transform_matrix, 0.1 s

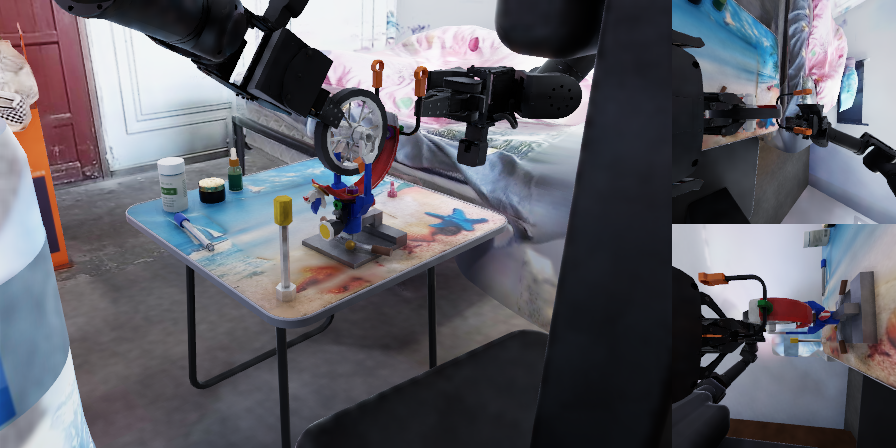R 294 -109 237, 1 100 2, -100 1 0, 5. L 346 55 241, -3 -83 -56, -100 4 0, 18. Camera -349 657 461, 69 -61 -40, -66 -75 0
right matrix: -0.003 -1.000 0.007 0.294 0.018 0.007 1.000 -0.109 -1.000 0.003 0.018 0.237; gripper: 0.005
left matrix: -0.019 -0.999 -0.031 0.346 -0.559 0.036 -0.828 0.055 0.829 0.001 -0.559 0.241; gripper: 0.018

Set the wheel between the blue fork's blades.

right matrix: -0.003 -1.000 0.007 0.294 0.017 0.007 1.000 -0.109 -1.000 0.003 0.017 0.237; gripper: 0.000
left matrix: -0.019 -0.999 -0.031 0.346 -0.559 0.036 -0.828 0.055 0.829 0.002 -0.560 0.238; gripper: 0.000
